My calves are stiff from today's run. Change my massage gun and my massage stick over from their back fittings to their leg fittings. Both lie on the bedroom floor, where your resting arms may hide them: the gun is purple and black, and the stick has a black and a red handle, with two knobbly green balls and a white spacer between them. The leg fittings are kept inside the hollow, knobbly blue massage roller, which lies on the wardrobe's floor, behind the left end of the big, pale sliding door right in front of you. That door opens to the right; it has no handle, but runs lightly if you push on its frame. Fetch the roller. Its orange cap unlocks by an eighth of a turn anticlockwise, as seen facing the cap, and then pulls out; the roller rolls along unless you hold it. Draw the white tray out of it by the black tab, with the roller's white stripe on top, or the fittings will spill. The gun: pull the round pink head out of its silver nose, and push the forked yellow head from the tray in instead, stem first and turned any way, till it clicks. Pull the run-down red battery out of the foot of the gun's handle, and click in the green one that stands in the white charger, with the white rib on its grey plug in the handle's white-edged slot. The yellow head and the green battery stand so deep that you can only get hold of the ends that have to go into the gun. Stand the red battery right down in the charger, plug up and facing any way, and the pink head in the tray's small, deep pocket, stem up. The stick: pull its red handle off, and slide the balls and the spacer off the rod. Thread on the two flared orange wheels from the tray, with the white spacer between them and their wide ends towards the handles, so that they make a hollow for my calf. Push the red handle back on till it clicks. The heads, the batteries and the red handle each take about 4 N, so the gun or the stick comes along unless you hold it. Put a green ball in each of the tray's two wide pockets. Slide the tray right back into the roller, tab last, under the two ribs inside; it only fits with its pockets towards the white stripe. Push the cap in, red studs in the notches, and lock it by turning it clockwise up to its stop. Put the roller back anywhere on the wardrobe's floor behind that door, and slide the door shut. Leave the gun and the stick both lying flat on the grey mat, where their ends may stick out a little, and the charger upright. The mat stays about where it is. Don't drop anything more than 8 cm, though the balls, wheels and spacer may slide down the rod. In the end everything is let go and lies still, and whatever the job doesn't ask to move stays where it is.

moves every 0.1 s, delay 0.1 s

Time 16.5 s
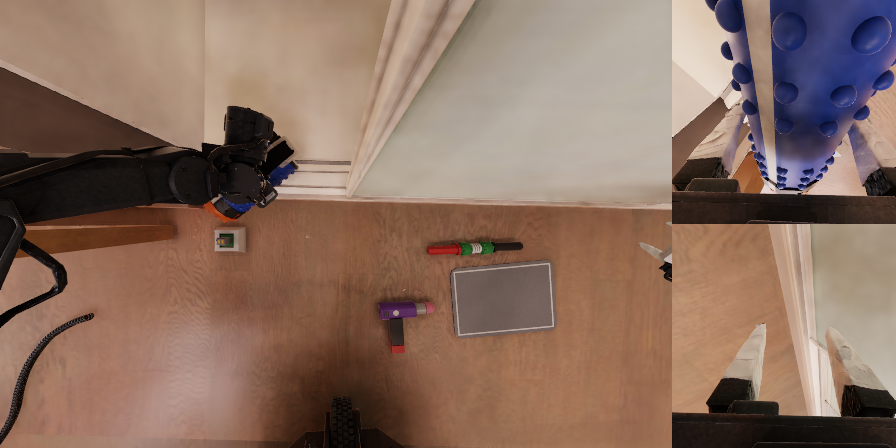C592 R670609241507588547523452585046 L450618273474594520561532428076

R459504501499493506500 L498489495500487499490
R471503501500495504500 L499489498500492499490
R472502501500495503500 L499488498500492499490
R467503501500494504500 L498488497501488498490
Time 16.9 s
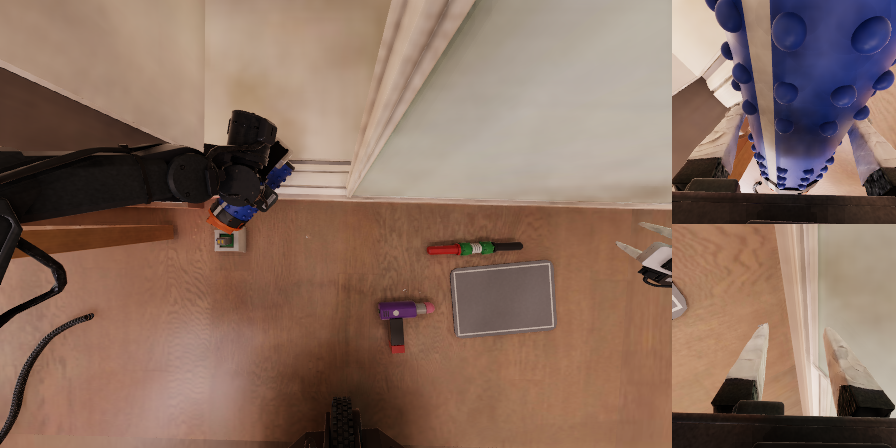C592 R659610242498588547519454587044 L450618269472595514570530435076

R459505501499493506500 L497488494500487498490
R471503501500495504500 L498489497500492499490
R471502501500495504500 L497490496499492500490
R466503500500494505500 L497491495499489500490
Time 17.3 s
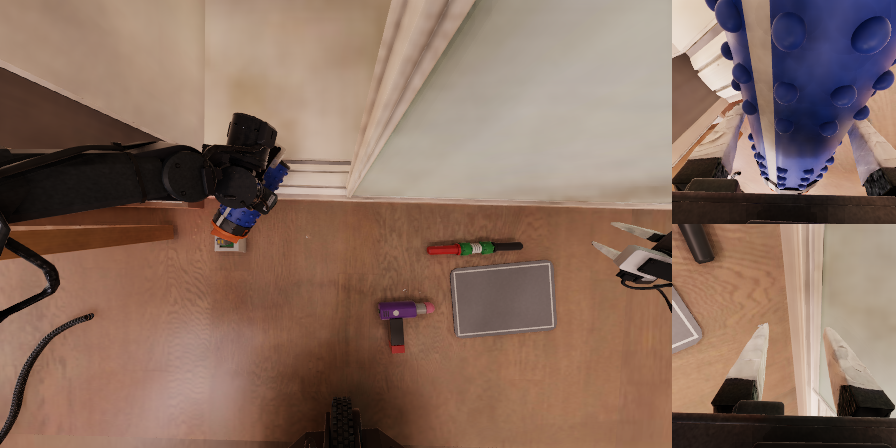C592 R646612242490588546515456588044 L449618266472596509580528448076

R459504501500493507500 L497491494499488499490
R471502501500495505500 L498491498500492499490
R472501501500494505500 L497492497499492500490
R466502501501493505500 L496491495499489500490
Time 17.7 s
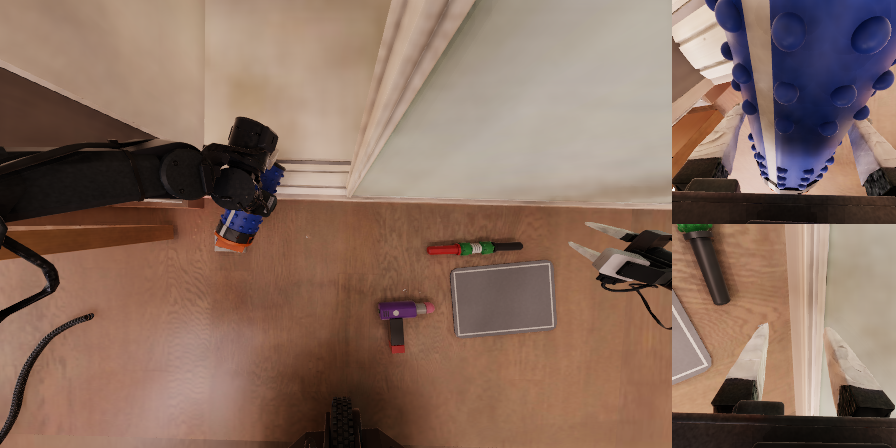C592 R634613242480587544512457590044 L448617262472596503587526459076

R459503501501493507500 L496492494499487500490
R470502500501495505500 L497492497500491500490
R472501500501494505500 L496492498500492500490
R466502500501493506500 L496492496499489500490
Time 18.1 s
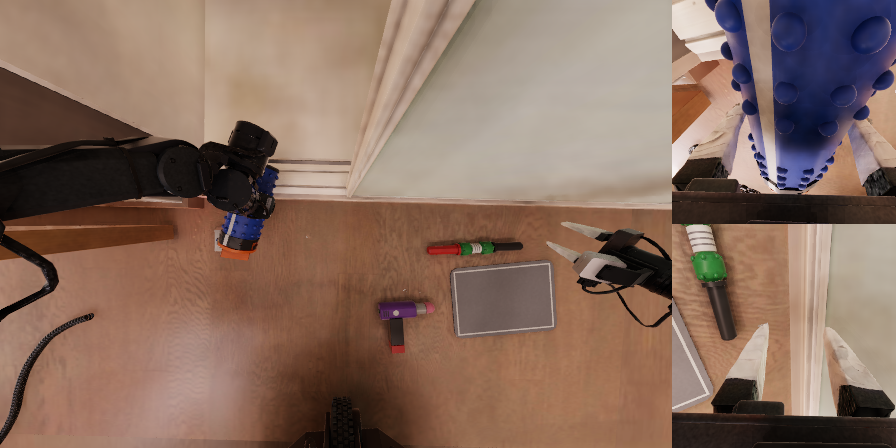C592 R622614242471585543508457590043 L447617259473596497592525470076

R459502500501492508500 L495492494498488500490
R471501500501494505500 L496492498499492500490
R472501500501495505500 L497493498500492500490
R466501500501494507500 L497493496499489500490
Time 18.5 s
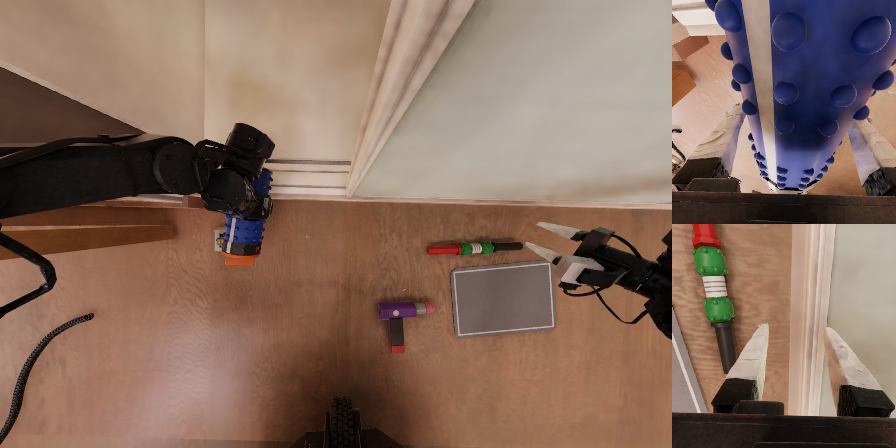C592 R609615242460582541504456590043 L446617256474596491596524485076

R459501500501492508500 L496493494498488500490
R471500500501494506500 L496492497498492501490
R471500500502494506500 L497493498499492501490
R467501499502493507500 L498494497499489500490
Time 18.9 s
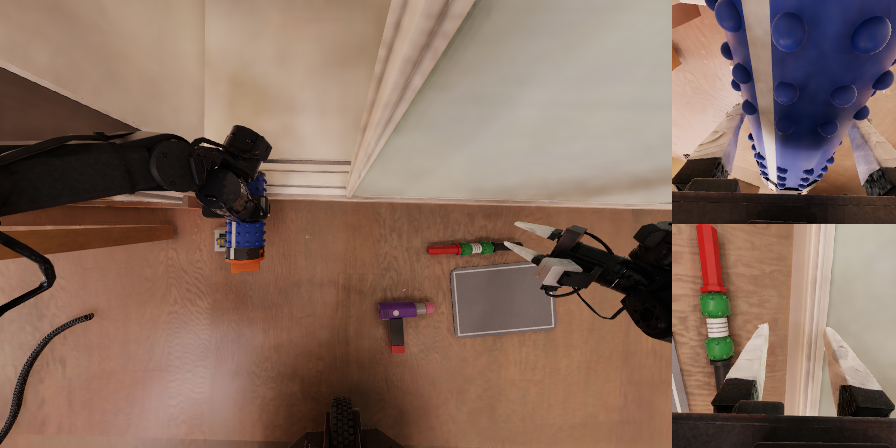C592 R597615242449577539500455589043 L445617253476596485597524498076

R459501498502492509500 L497495494498488500490
R472500499501495506500 L497494497499492501490
R472500499501495506500 L497494497499492501490
R467500499502494507500 L498494496498489500490
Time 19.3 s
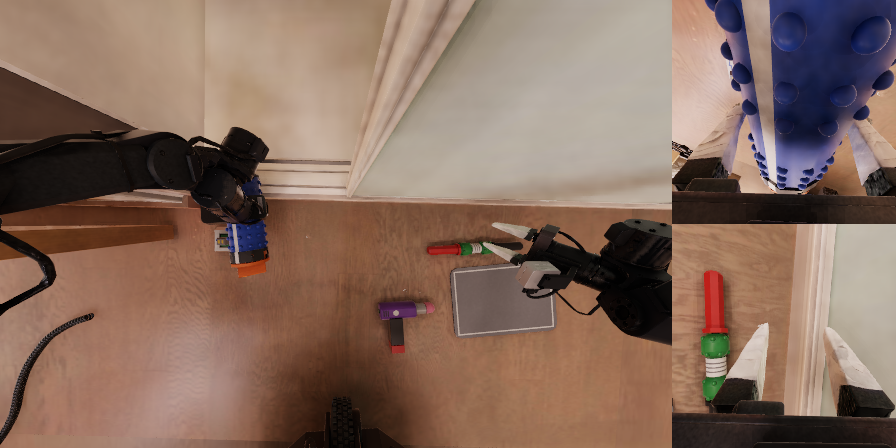C592 R585615242439571536497453588043 L445617251478596480596525512076

R459500499503492509500 L497494495497488500490
R471500499502494506500 L497494497498493501490
R472501498501495506500 L498495497499492501490
R467501499502494507500 L499495496498489501490
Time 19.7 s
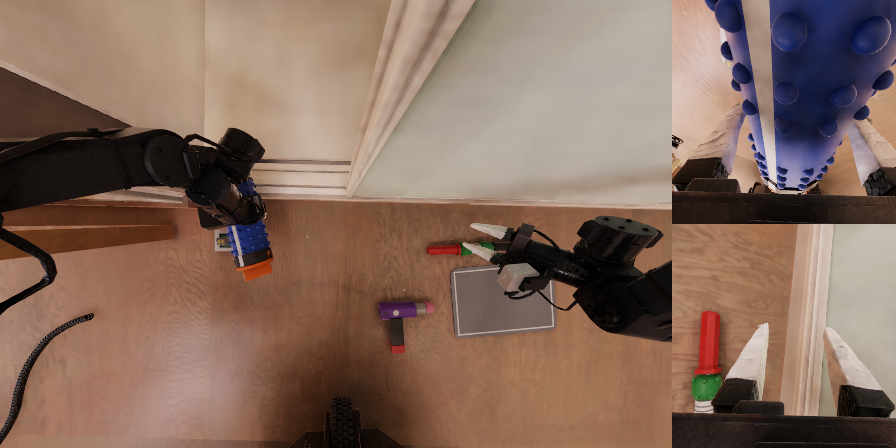C592 R572615241430564532494450587043 L444617249481595475593525525076

R459500498503493509500 L497495495497488501490
R472501498502495506500 L497495496498493501490
R473502497501496506500 L498495497498492500490
R468501499502495507500 L499495496498489500490
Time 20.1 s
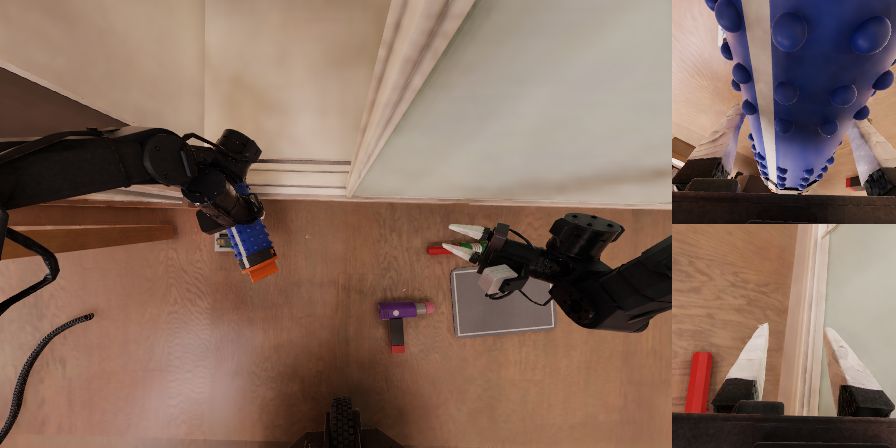C592 R560614241422556529493447585043 L444618247484594471589527538076

R459501497503494509500 L497495494497488501490
R472502498502495506500 L498495497498493501490
R472502497502496506500 L498495496497493501490
R468501498502496506500 L499495496497489501490
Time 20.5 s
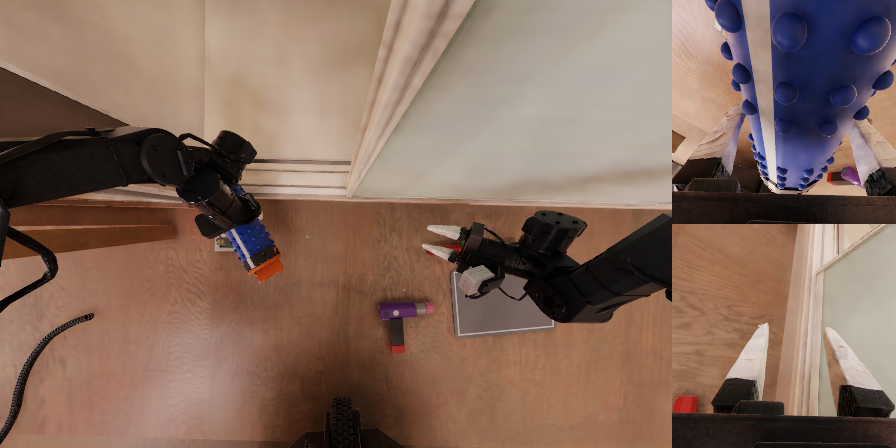C592 R548614241416548525493444582043 L443618246488594467582528549076

R459501496502494508500 L499495496497488501490
R472501498502496506500 L499495497497492500490
R473502497502497505500 L499495497497492500490
R468502496502496506500 L499495497497489501490
